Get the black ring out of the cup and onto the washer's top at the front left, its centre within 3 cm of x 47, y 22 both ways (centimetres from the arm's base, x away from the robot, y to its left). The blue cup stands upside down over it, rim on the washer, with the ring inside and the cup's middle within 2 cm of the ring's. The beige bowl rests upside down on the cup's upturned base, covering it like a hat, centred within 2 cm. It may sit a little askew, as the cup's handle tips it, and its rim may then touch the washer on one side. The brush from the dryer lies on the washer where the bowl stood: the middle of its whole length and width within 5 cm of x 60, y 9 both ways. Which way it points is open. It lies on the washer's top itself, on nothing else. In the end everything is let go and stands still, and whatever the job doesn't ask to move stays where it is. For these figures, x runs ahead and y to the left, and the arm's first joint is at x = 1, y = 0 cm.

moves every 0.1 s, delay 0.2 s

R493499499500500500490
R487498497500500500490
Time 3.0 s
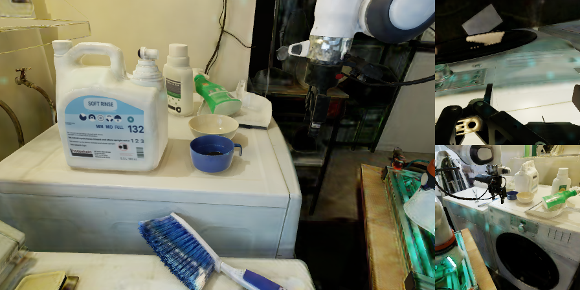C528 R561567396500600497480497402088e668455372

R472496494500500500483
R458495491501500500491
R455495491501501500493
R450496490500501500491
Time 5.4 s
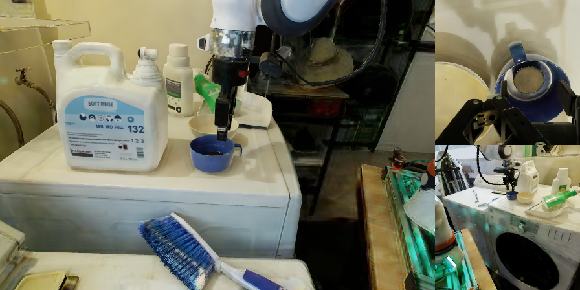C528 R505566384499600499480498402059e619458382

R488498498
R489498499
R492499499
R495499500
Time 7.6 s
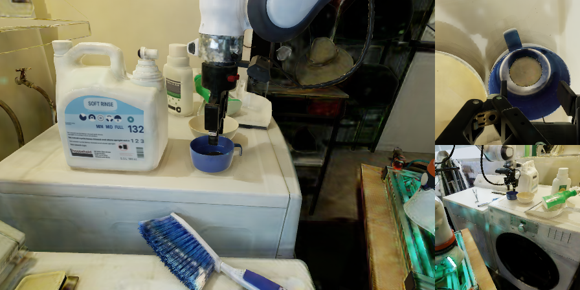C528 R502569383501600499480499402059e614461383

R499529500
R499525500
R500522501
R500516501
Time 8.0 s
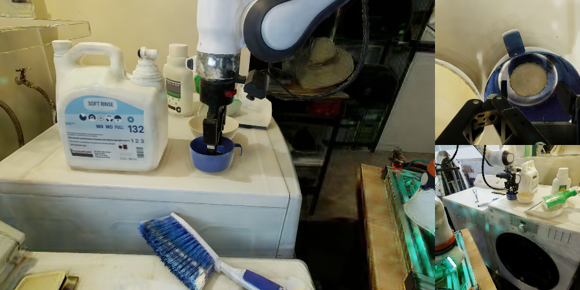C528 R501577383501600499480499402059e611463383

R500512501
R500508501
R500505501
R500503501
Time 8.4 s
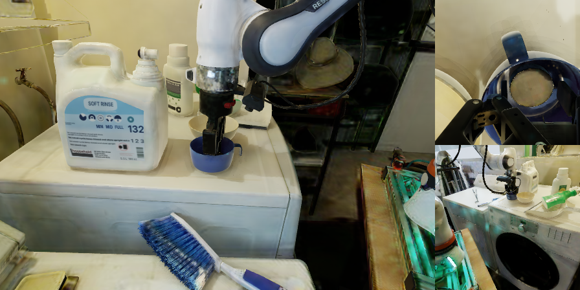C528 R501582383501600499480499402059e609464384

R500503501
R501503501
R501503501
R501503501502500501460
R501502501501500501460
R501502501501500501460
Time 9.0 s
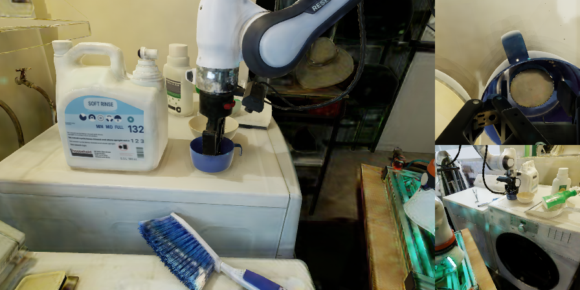C528 R501582383501600499480499402055e608464384

R501502501501501501460
R501499501501501501460
R501495501501501501460
R501483501
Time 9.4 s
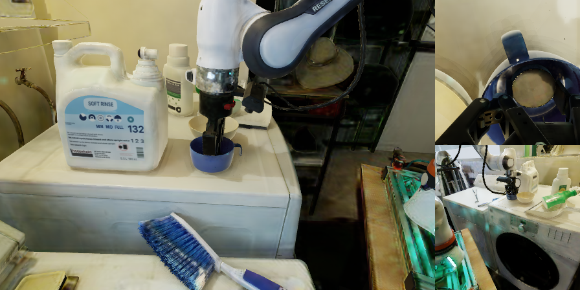C528 R501582383501600499480499402049e609464384

R501471501
R501457501
R503447501
R505451500
R505459499
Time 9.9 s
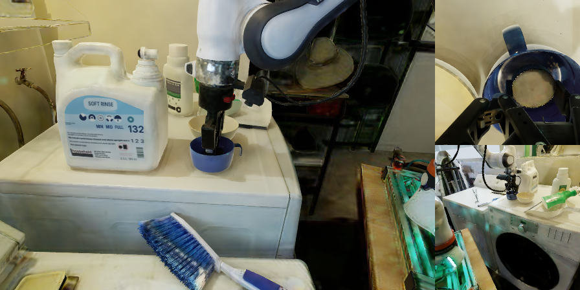C528 R500577383499600500480499402049e611463383

R506475498
R505487497
R505494497
R504496496
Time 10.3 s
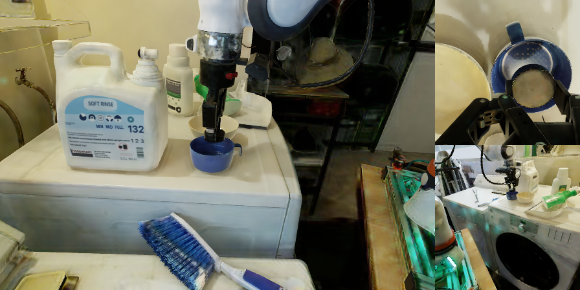C528 R500566384498600501480501402049e615461382

R504496496
R504496496
R504496496
R504496497
R504496497
R503495497
R502495497
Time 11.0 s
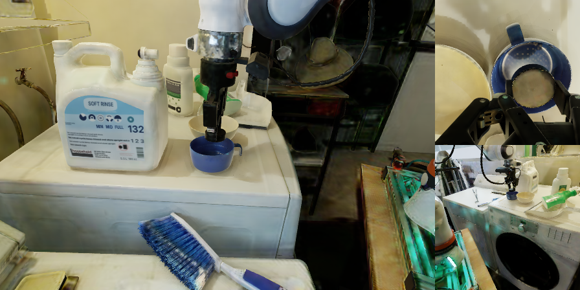C528 R501566384499600501480501402049e615460382

R502495497
R502495497
R508494494499502499490
R513492491499505499490
R525491484499510499490
R537490478500514499490
R540492479500513500490
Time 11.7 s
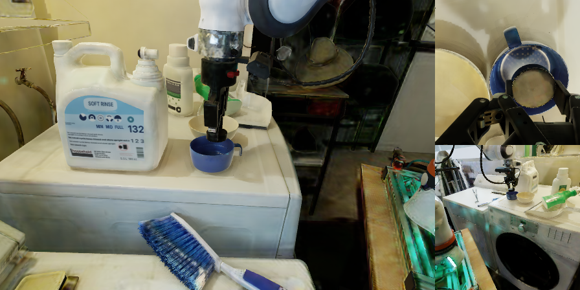C528 R502565382500600500477500403049e617460382

R546495478500515500490
R549499478500517501490
R549502479500518501490
R544515481501519502490
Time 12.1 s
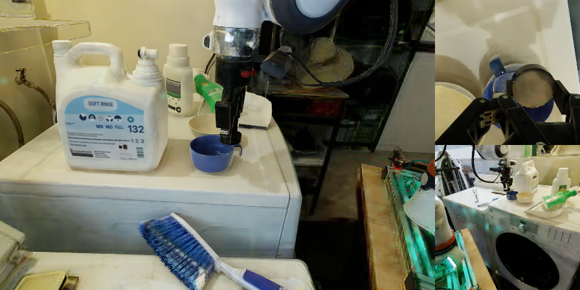C528 R511564376501600500465500406049e623457380

R538525485501519502490
R530528489500517502490
R519530496500514502490
R510527501500511503490
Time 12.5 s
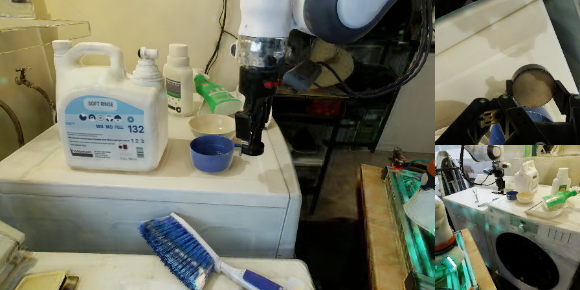C528 R523569370502600500448502415049e631455377

R504524503500509503490
R500521504500507503490
R498519504500505502490
R497516505500504502490
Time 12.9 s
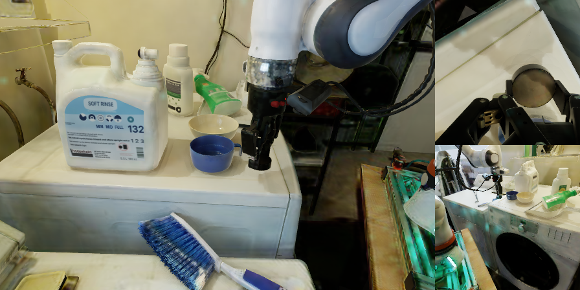C528 R526575370502600500441501420049e631455377

R497514506500503502490
R496513508501503502490
R496512509
R496512509
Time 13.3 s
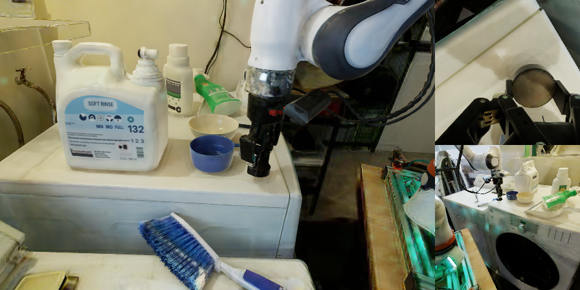C528 R526579370501600499438500422049e629455378

R496511509
R497508508
R497506508
R498504507
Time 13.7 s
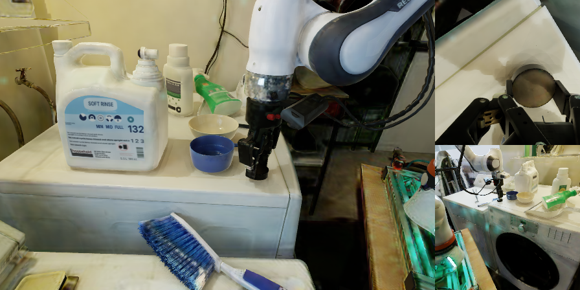C528 R525582371501600499437500422049e628456378

R498503507
R498503507
R498503507
R498503507
R498503506
R499503505
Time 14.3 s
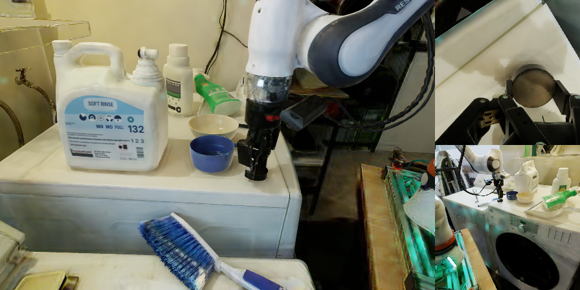C528 R525582371501600499437500423049e627456378

R500502502
R500501501
hold
hold
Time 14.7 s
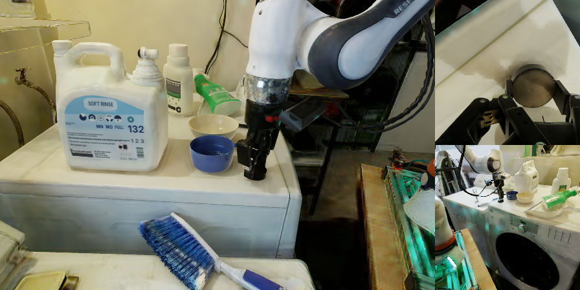C528 R525583372500600500437500423049e627456378

R500500501500500500514
R500500501500500500514
R500497500500500500514
R500493500500500500507
R499485500502502500500
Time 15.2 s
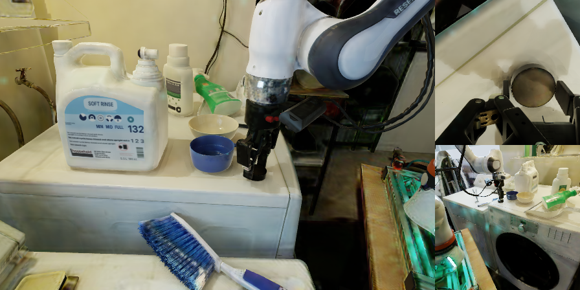C528 R525583372500600500436500423063e627456378

R498477499505504500500
R495470496510508500500
R494466492514510499500
R490467486517513499492
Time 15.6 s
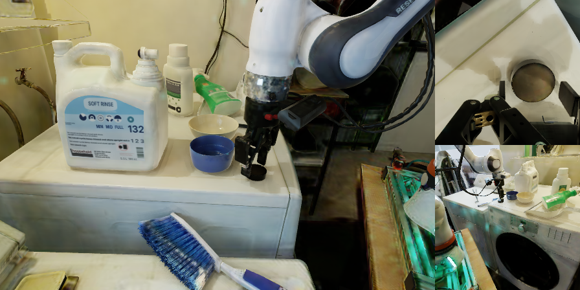C528 R524581373499600503434501425063e628456378

R487470483519514500492
R482475482520515501489
R478480482520516501495
R474486483520516502491
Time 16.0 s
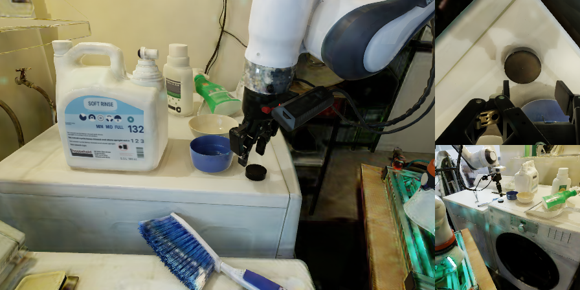C528 R521571371498597523424514436053e627456376

R471489484520516502495
R468491486520516503490
R467492487520516504495
R465493489520516505491
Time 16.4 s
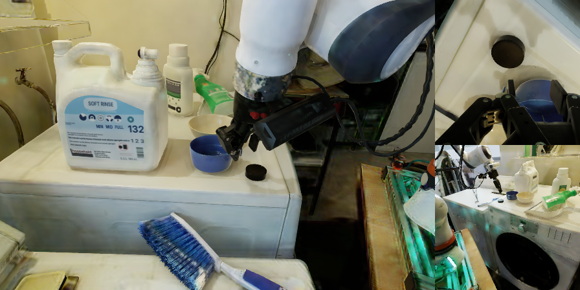C528 R514567367498590544415522452043e620459374

R465493491520515506495
R465495495520515506493
R465495498520515507500
R466497503521514508500
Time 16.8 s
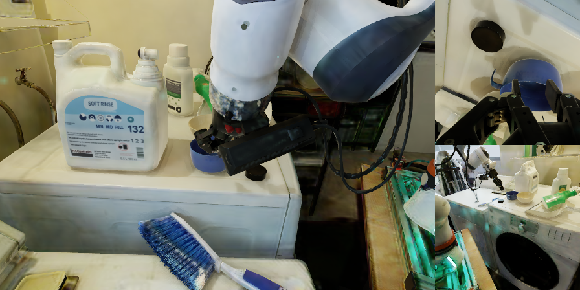C528 R507565366499580559408522467033e609464371

R467498506521513508500
R469500510521513509500
R471501512520512509500
R479501508515509506500
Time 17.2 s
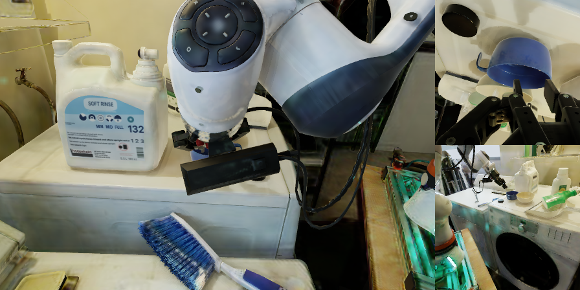C528 R496563369499564577402516485030e597474365

R484503508511507504500
R488502507509506503500
R491501507508505503500
R493500506507504502500
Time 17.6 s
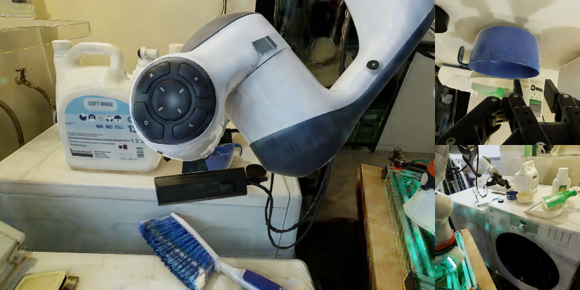C528 R491565372500555584401511493030e591481361

R495500504506504501500
R497501503505503500500
R497501503504503500500
R498501503503502499500
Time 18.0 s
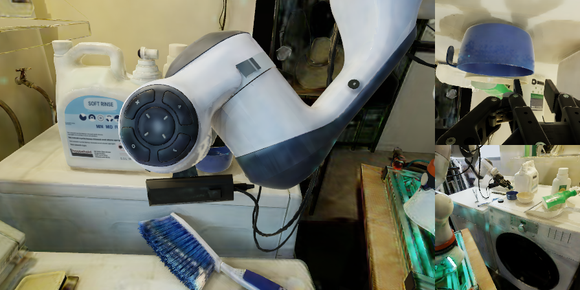C528 R488567376501549587400507497030e588485360

R499501502503502499500
R500499500502502499500
R501498498
R501498496
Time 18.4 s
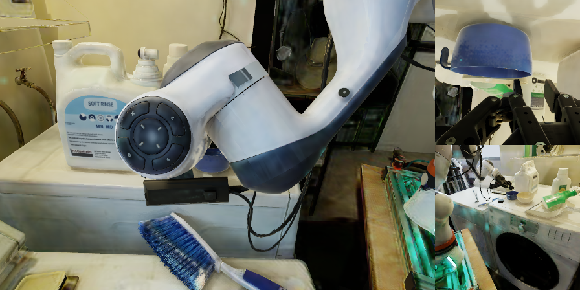C528 R487568378501548588400506498030e587486360

R501497496
R501498496
R502498496
R502498496
R502498496
R502498496
R502498496
R502498496
R501499497
hold
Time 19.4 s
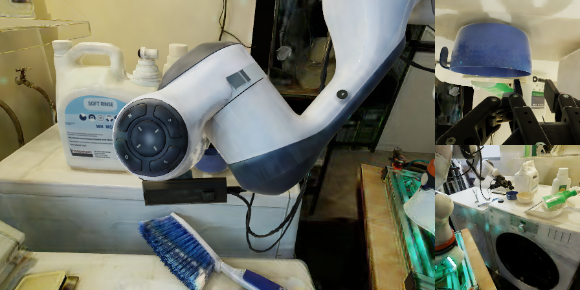C528 R487567378501547588400506499030e587487359

hold
hold
hold
hold
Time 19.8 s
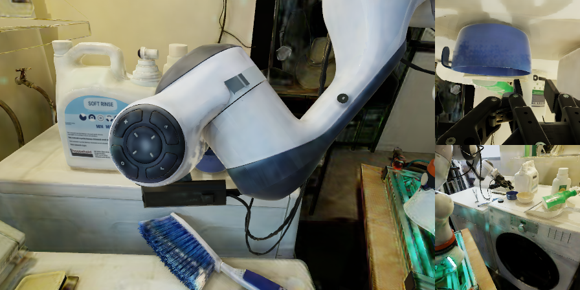C528 R487567377502546589400506499030e586488359

hold
R502501499
R502501499
hold
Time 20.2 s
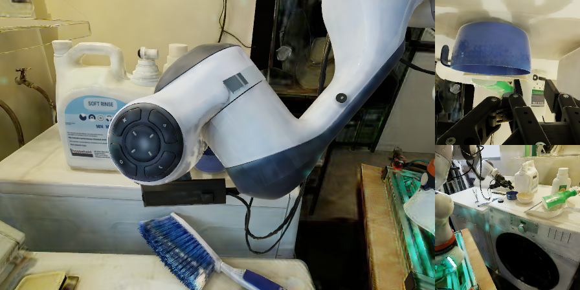C528 R487567377502546589400507499030e586488359

hold
hold
hold
R500501503
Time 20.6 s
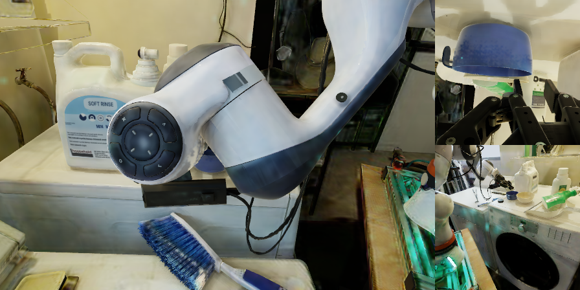C528 R487567377503547588400507499030e586488359

R500501505
R500504510
R500507516
R500511520
R499514523
R499515522
R499514520
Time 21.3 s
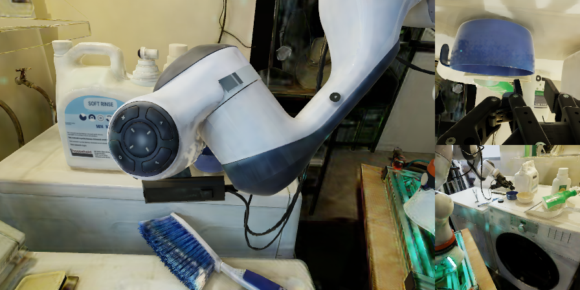C528 R487568381504546589400508501030e586488360

R499512515
R499509511500497501500
R498507507500497501500
R498505505500497502500
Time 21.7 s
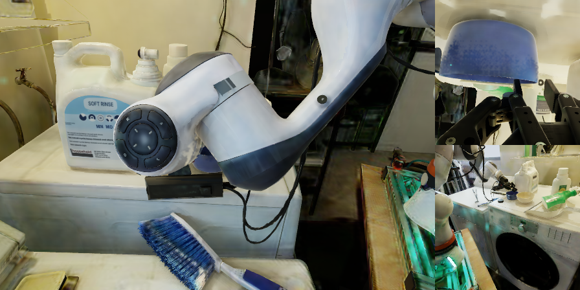C528 R487571386506546588400509502030e585488361

R498504504500497502500
R497504504500497502500
R497503504500497502470
R497503504500497502470
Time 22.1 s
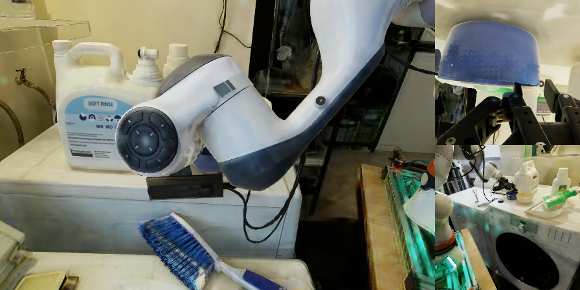C528 R488571386506546588400509502030e585488362

R497503504500497502473
R497503503500497502483
R498503503500497502492
R498502503500497502500
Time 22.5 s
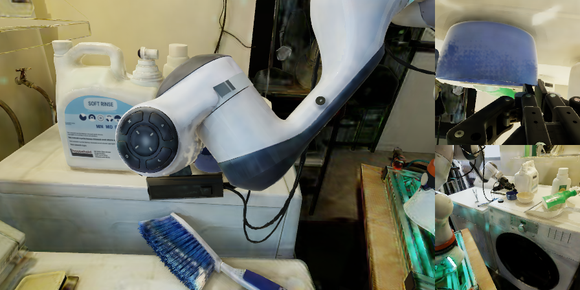C528 R488571387506546588400509502006e585488362

R498500503500497502500
R498498502500497502500
R498489499500497502497
R498481497500497502497
R499471495
R499464492
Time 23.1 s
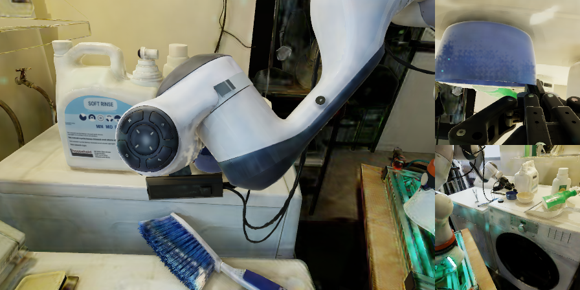C528 R487571386505547588400508501004e586487362

R501466492
R503470493
R504480495
R504489497
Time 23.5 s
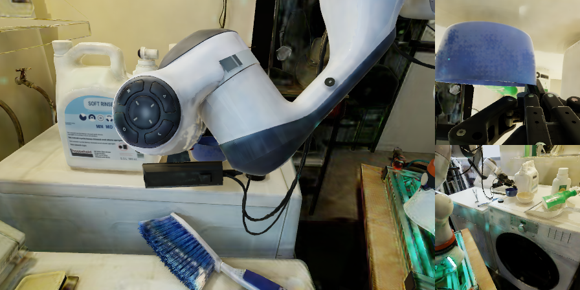C528 R486563385503547588400507500004e588485362

R504494499
R504496499
R504496499
R504496499
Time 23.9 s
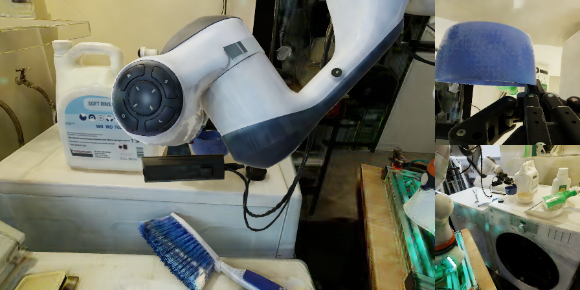C528 R486561384502547588400506499004e589484361

R504496499
R503496499
R502496499
R501497500
R501497500
R501497501
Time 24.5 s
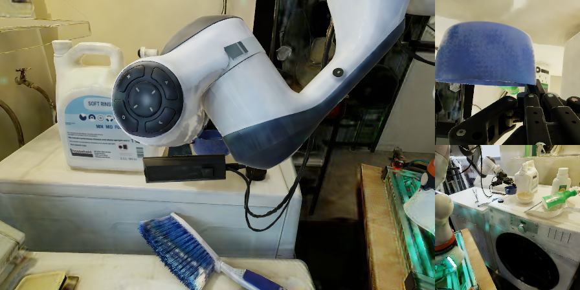C528 R487560384503547588400507499004e589484361

R501497501
R501497501
R501497501
R501497501
R501497501
R501498501
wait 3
